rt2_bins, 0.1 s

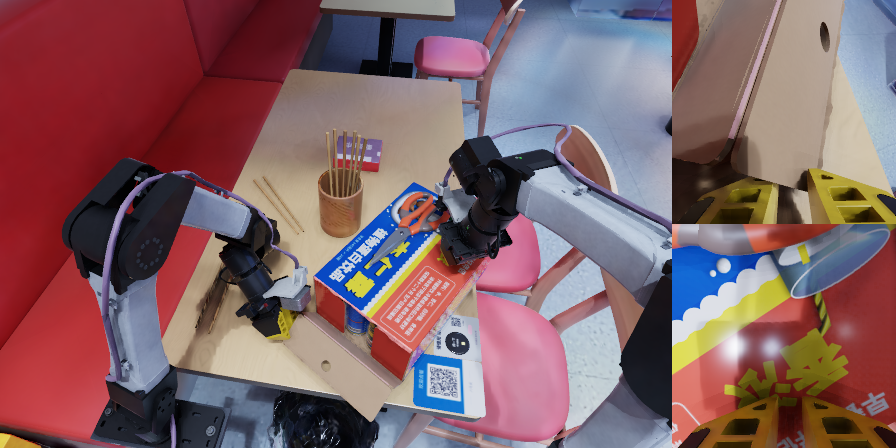R 321 -150 151, 19 10 -98, 45 -89 0, 12. L 186 142 30, -45 -58 -68, -89 27 36, 15. Camera -122 -4 725, 64 11 -76, 16 -99 0

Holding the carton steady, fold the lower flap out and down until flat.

0 128 128 128 128 128 128 224 128 128 128 128 128 128 231
